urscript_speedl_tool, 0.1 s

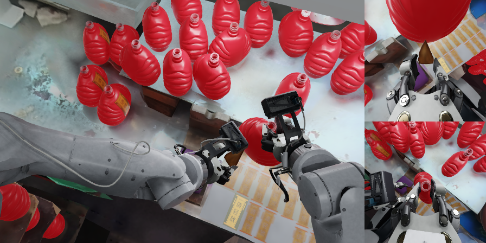R 203 731 301, -22 65 73, 96 -1 29, 24. L 118 853 256, 60 71 37, 52 0 -85, 36. Camera 1037, 0 92 40, 100 0 0

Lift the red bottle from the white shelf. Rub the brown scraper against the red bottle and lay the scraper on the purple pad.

speedl(in_tool([-0.002, 0.000, 0.004, 0.00, 0.00, 0.00]), a=5) # right
rq_move(255) # right
speedl(in_tool([0.015, 0.047, 0.020, 0.00, 0.00, 0.00]), a=5) # left
rq_move(255) # left
